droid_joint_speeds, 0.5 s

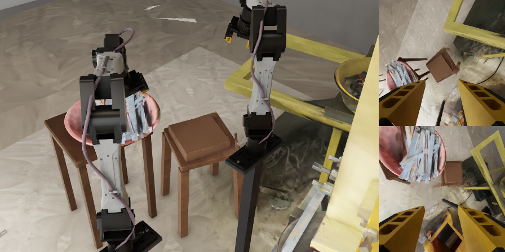R joints 140 103 91 -47 14 -20, -326 43 876, -23 49 -84, 44 82 36, 58. L joints 137 93 87 -60 -6 18, -294 517 895, -37 18 -91, 81 54 -23, 58. Camera 583 -605 1651, -55 54 -63, 70 71 0

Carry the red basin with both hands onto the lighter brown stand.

[0.50, 0.43, 0.16, 0.35, 0.10, -0.04, 0.40, 0.56, 0.11, -0.05, 0.13, -0.06, 0.04, 0.40]
